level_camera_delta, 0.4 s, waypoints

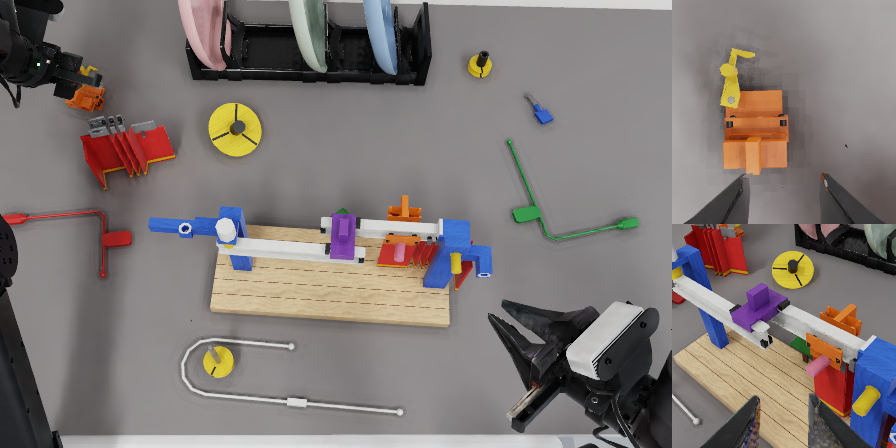R 195 581 170, -62 39 68, 76 12 64, 20. L -360 740 566, 11 89 45, 96 1 -27, 27. Camera 853, 4 91 42, 100 -4 0

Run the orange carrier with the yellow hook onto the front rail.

R500500500500500500499 L483519501495498501499
